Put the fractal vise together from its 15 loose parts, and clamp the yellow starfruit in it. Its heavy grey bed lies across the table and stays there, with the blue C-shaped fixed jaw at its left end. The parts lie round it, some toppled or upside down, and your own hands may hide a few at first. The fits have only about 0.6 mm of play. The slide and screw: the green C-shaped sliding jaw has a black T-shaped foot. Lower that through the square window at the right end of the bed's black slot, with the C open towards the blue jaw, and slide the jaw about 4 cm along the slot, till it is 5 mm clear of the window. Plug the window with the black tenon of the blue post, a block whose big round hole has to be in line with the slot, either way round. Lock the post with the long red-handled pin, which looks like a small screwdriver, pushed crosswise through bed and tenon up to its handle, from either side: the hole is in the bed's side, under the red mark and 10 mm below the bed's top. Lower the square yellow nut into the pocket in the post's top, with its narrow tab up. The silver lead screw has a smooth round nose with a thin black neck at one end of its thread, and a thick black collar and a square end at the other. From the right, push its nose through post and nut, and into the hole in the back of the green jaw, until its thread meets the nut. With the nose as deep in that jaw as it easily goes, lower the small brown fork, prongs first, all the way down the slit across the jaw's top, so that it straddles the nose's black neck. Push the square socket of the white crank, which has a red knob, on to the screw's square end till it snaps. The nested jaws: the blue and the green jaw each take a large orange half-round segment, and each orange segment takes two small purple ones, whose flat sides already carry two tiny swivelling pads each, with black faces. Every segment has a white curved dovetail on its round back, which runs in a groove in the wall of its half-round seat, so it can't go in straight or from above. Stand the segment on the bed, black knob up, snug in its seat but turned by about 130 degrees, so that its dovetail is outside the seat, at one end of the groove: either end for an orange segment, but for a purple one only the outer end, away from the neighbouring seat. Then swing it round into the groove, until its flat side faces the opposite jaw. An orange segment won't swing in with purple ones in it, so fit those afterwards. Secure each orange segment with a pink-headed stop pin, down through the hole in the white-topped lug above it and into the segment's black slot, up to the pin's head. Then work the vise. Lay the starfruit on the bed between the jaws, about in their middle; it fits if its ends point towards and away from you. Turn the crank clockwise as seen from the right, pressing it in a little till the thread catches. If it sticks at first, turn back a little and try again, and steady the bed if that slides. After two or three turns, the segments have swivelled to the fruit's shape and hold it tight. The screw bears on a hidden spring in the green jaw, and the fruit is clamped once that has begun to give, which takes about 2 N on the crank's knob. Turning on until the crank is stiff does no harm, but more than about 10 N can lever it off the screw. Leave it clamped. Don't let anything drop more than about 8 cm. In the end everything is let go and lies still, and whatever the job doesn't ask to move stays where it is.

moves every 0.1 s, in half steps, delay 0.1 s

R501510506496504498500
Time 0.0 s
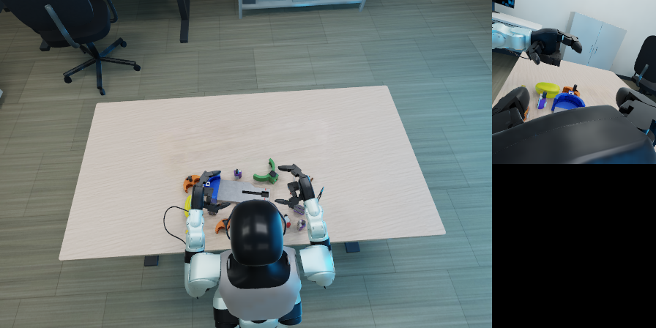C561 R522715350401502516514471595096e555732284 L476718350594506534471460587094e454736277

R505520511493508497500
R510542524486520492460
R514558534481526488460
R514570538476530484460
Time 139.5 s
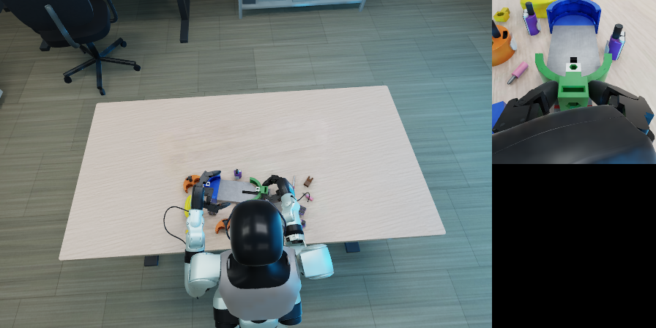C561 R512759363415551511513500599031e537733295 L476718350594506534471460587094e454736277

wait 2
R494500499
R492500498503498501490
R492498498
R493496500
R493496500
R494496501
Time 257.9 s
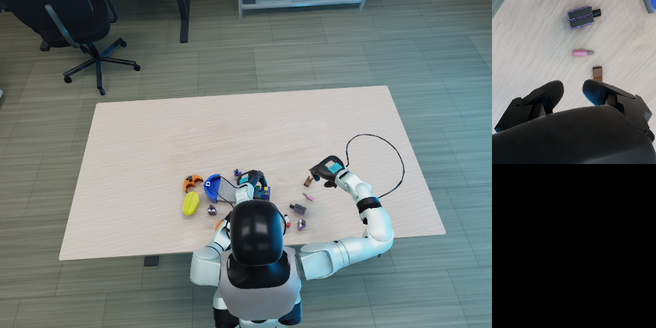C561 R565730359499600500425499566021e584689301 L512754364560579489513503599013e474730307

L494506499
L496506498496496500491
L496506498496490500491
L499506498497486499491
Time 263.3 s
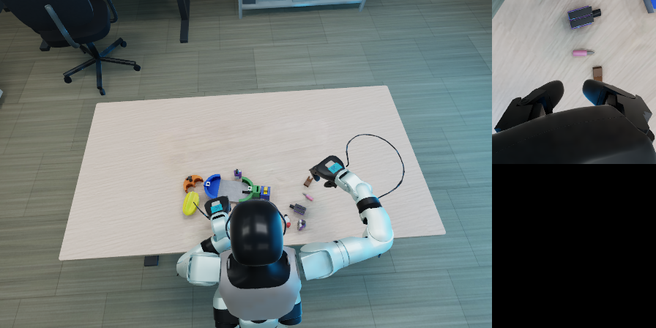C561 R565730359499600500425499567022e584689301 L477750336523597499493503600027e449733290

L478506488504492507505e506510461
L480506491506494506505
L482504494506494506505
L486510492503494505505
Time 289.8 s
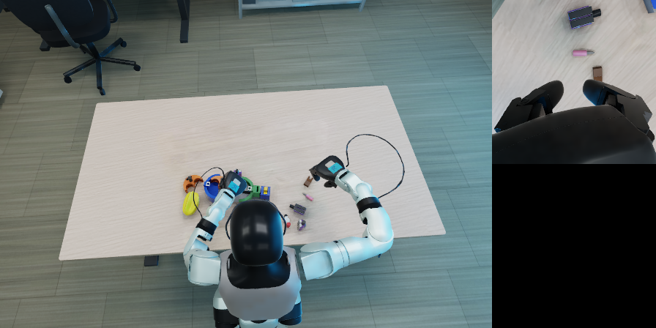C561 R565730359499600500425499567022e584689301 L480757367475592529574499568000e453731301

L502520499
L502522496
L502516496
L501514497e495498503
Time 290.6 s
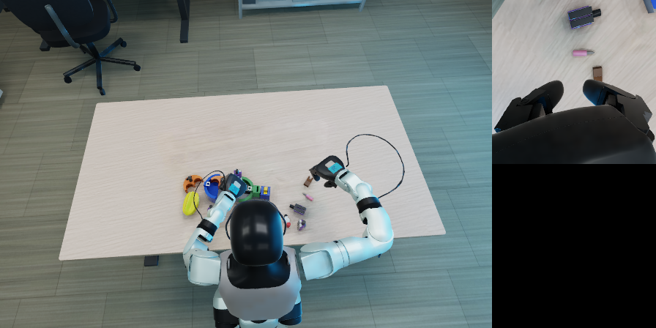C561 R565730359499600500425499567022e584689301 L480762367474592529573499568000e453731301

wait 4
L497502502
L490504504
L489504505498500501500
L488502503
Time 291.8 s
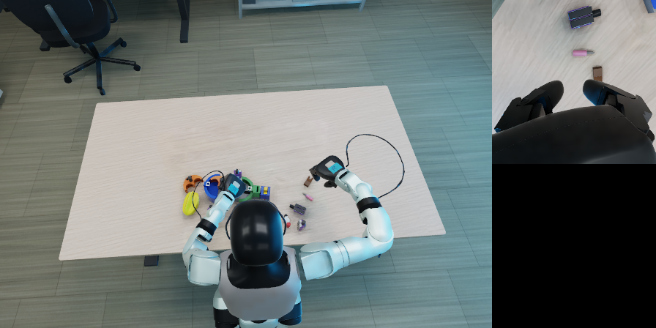C561 R565730359499600500425499567022e584689301 L479762367474592529574500567000e452730301

L497498514
L496498517
L497500518
L498500515
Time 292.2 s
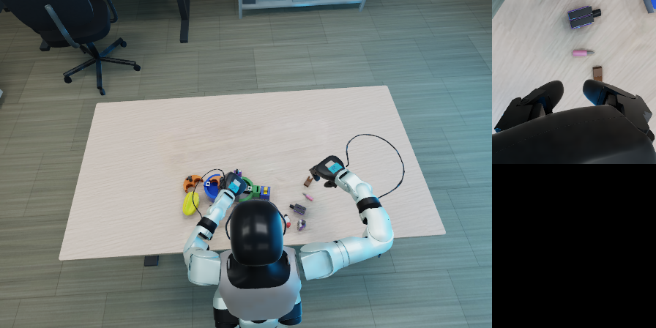C561 R565730359499600500425499567022e584689301 L480762369475592529574500567000e453730302

L495502515
L496500517
L495500515
L495502515
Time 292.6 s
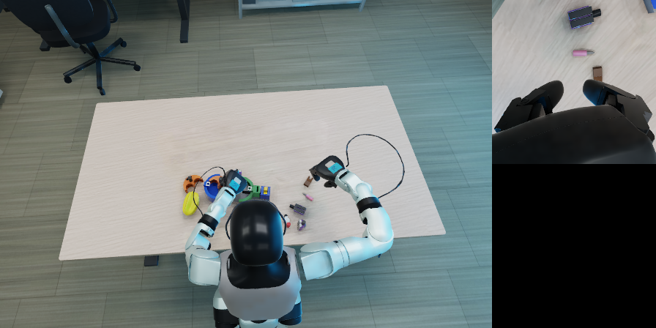C561 R565730359499600500425499567022e584689301 L480762371474592529574499567000e454729305

L493502516
L492500517
L490500518
L490500518
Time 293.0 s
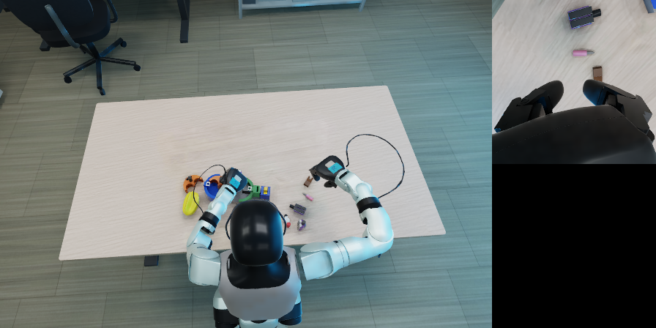C561 R565730359499600500425499567022e584689301 L480762374474592529575499567000e456728307

L488502519
L487502517
L488502515
L491502512
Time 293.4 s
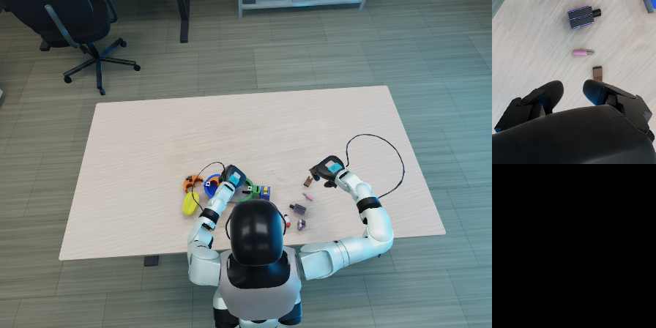C561 R565730359499600500425499567022e584689301 L479762377474592530574499567000e456727309

L490502514
L488502512
L487504513
L485504514
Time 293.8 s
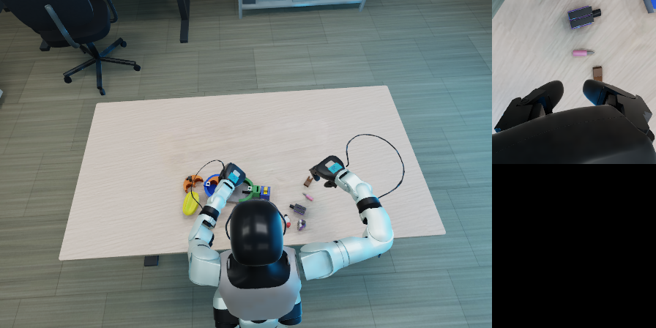C561 R565730359499600500425499567022e584689301 L479762379475592530575499567000e457725311

L487504510
L487504510
L484502512
L484504512
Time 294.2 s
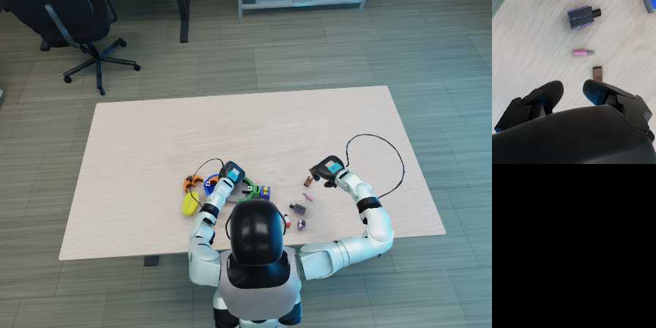C561 R565730359499600500425499567022e584689301 L478762381475592530575499567000e458724313

L486502508
L486504504
L487502501
L487502501
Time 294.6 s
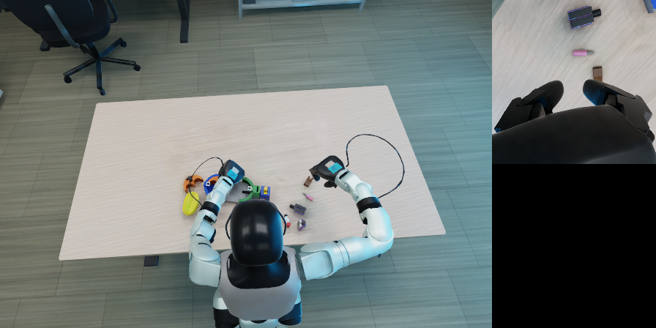C561 R565730359499600500425499567022e584689301 L478762382475592530575499566000e459723314

L487502501
L487502501
L487502501
L487502501
L500500500500500500500
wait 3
L503500501
L506500501498498501500
L511500491
L516500483498498501500
L521498469
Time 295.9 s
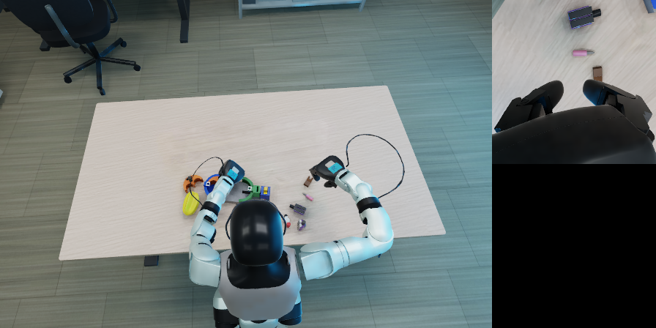C561 R565730359499600500425499567022e584689301 L478762381474592528574500568000e459724313

L519498462
L520496464
L513498471
L513498475
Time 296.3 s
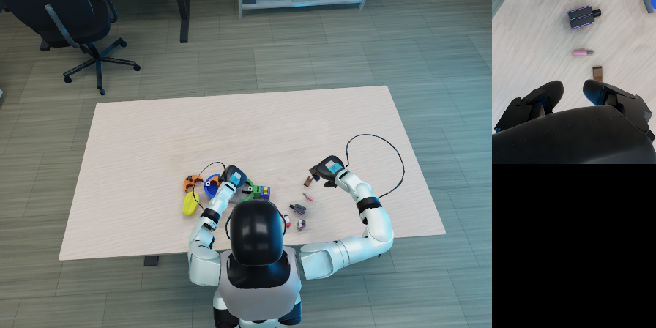C561 R565730359499600500425499567022e584689301 L480763375475593527573500568000e457727309

L509494480
L508494483
L508494486
L506494487
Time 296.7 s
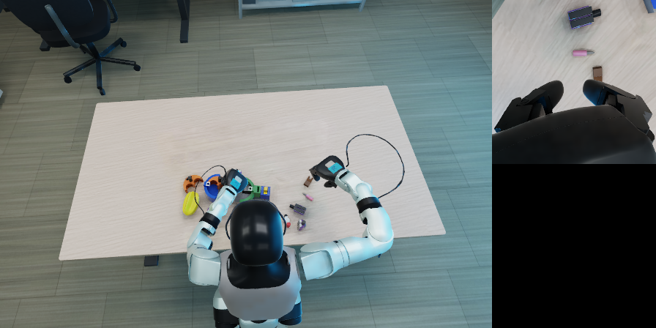C561 R565730359499600500425499567022e584689301 L481763372475593527573500568000e456729305

L505496485
L506496487
L507496493
L506496499
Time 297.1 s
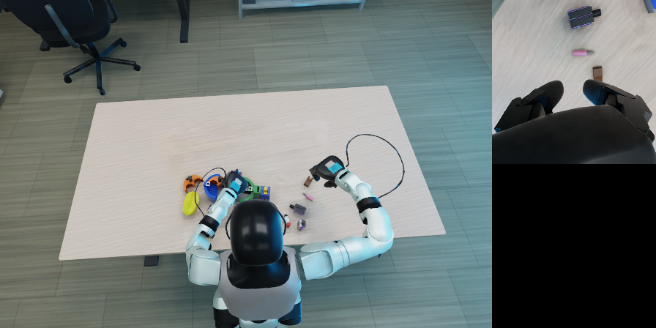C561 R565730359499600500425499567022e584689301 L481762370475593527573500568000e455730304

L504498500
L506498499
L506498499
L506498499
hold
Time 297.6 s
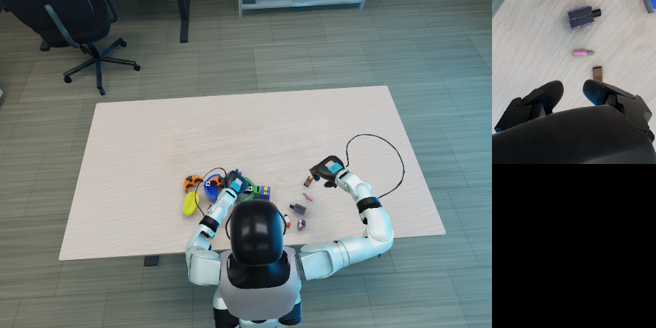C561 R565730359499600500425499567022e584689301 L481762370474592528574500568000e455730303

hold
L502502499
hold
L496500500
L489500502
L484500505
L482500509
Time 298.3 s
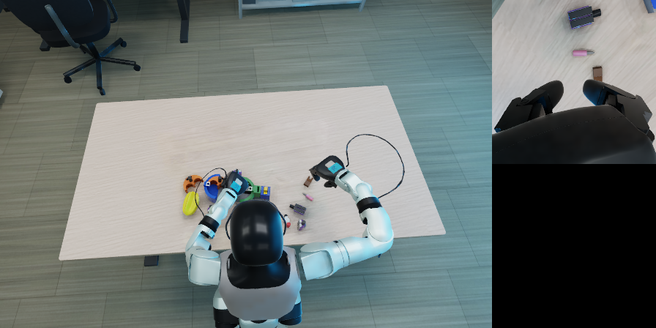C561 R565730359499600500425499567022e584689301 L481762369474592529574500567000e454730303

L486500508
L491498512
L492498517
L491498515
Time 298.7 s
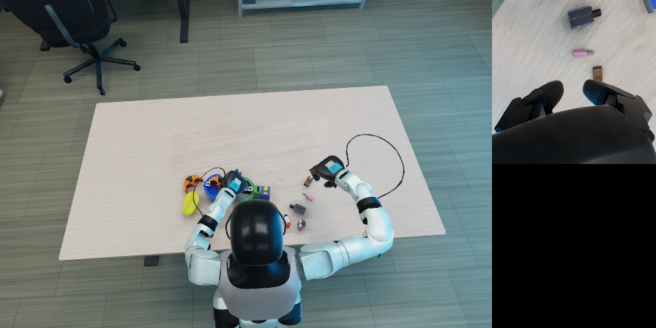C561 R565730359499600500425499567022e584689301 L480762370475592529575500566000e454729304

L489498516
L490498518
L488498519
L488500519
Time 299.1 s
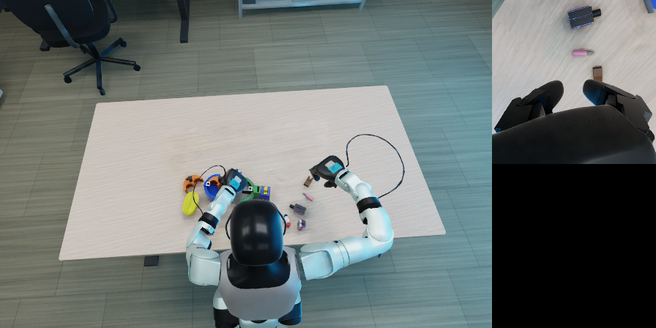C561 R565730359499600500425499567022e584689301 L480762373475592529575500566000e455728306

L487500520
L485500521
L484500519
L484500517
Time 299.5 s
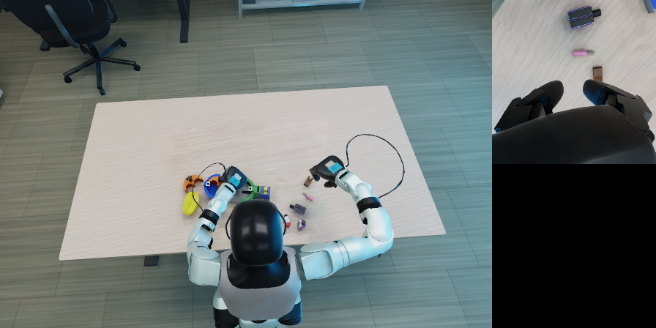C561 R565730359499600500425499567022e584689301 L480762375475592529575499566000e456727308

L482500516
L482502516
L482502516
L482502516
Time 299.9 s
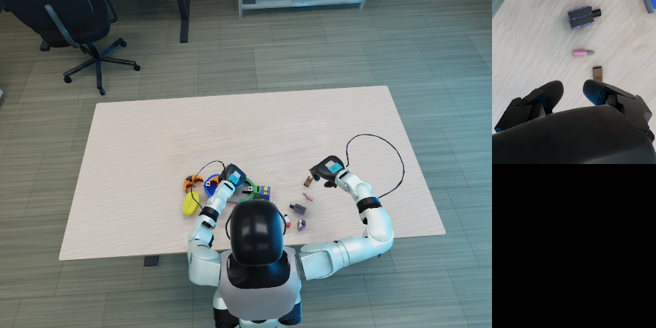C561 R565730359499600500425499567022e584689301 L480762378475592530575499566000e457726310

L482502516
L481502512
L480502513499494503500
L481502514499494503500
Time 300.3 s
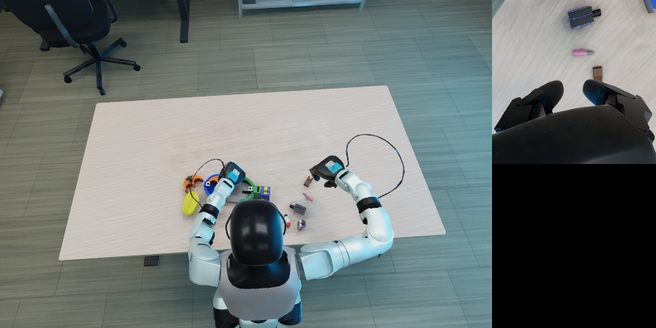C561 R565730359499600500425499567022e584689301 L479762380475592530576499566000e458724312

L479502515499494503500
L481502512
L483502506
L483502503
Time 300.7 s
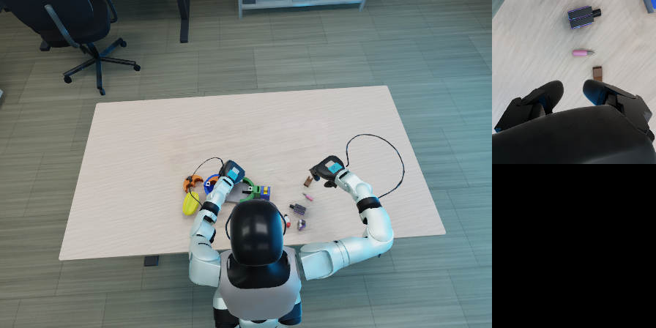C561 R565730359499600500425499567022e584689301 L478762382475592530575499566000e459723314

L484502501
L485500502
L485500502
L485502502
L485500502
L492500503
L498500504
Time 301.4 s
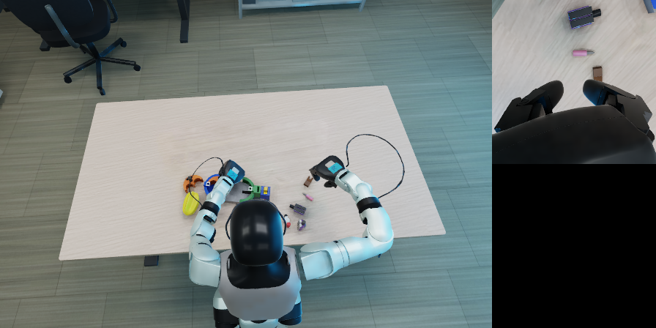C561 R565730359499600500425499567022e584689301 L478762382475592530575499566000e459723314

L508500497
L519498488
L524498474
L526500465
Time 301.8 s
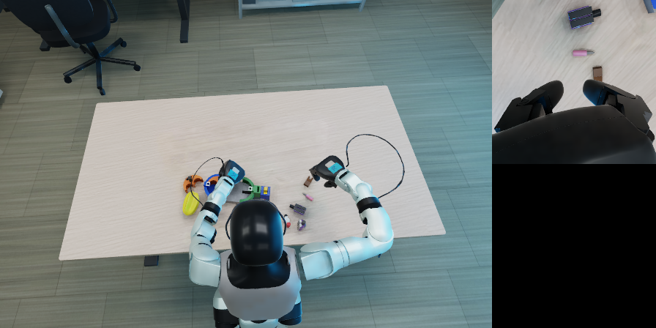C561 R565730359499600500425499567022e584689301 L478762381473592528573500569000e459724313

L524498471
L515494479
L513494480
L516494481
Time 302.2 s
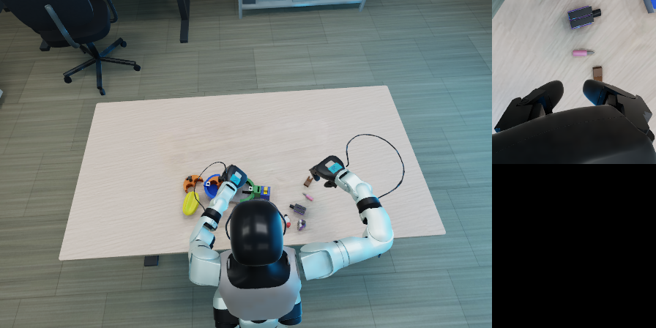C561 R565730359499600500425499567022e584689301 L480763376473592528572500569000e458727309

L516496481
L512494485
L510494486
L509494485
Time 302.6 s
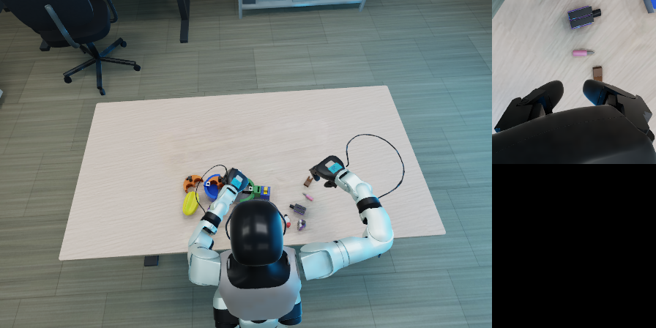C561 R565730359499600500425499567022e584689301 L481763373473592527573501569000e457729306

L511494491
L508494497
L507496500
L507496500
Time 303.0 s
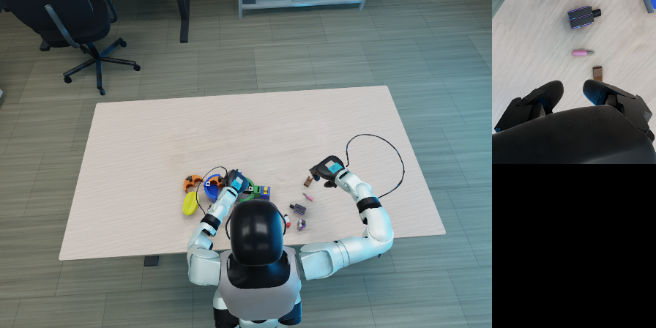C561 R565730359499600500425499567022e584689301 L481763371473592527573501569000e456729305

L507496500
L509496499
L507496500
L506498501
L504500500
hold
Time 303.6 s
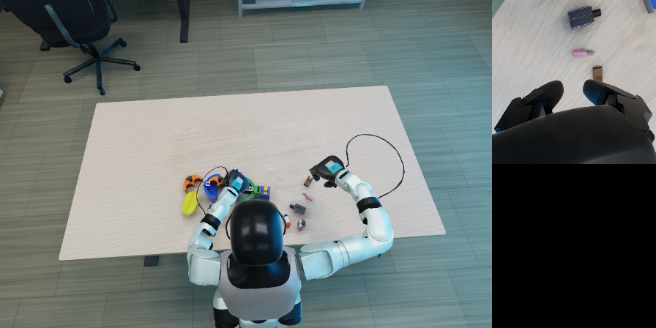C561 R565730359499600500425499567022e584689301 L482762371473592528573500568000e456729305

hold
L496500500
L489500502
L483500503
L483498503
L485500502
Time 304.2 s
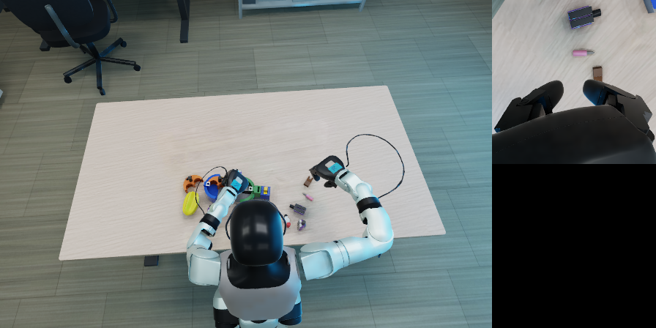C561 R565730359499600500425499567022e584689301 L481762372473592529574500567000e455729305

L488500503
L487500506
L489500509
L488500512
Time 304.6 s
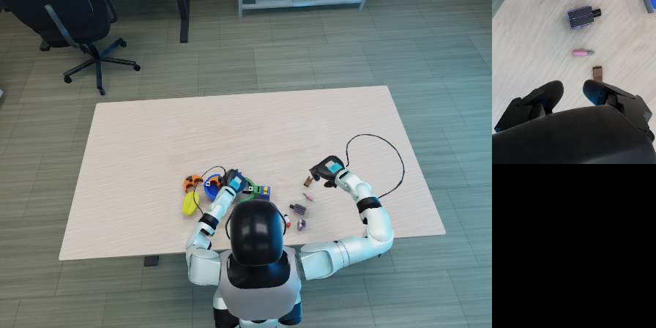C561 R565730359499600500425499567022e584689301 L480762372474592530575500566000e455729305

L487500513
L488500515
L486500516
L486502516
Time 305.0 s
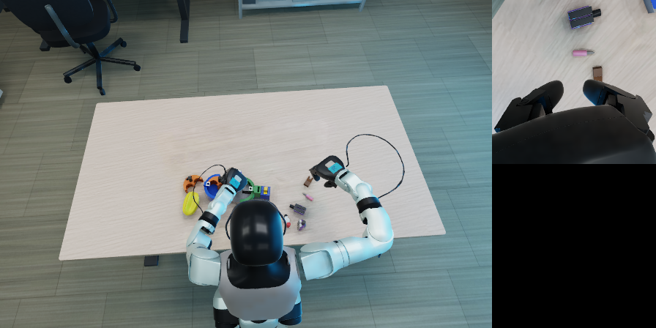C561 R565730359499600500425499567022e584689301 L480762374474592530575500566000e455728307

L484502517
L483502518
L481502519
L482504513
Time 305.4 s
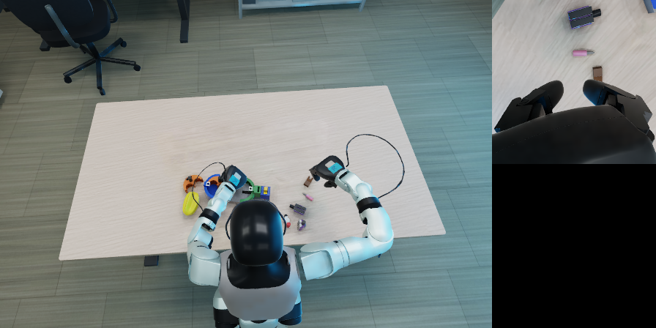C561 R565730359499600500425499567022e584689301 L480762376474592530575499566000e456727309

L500500500500500500500
L500500500
hold
hold
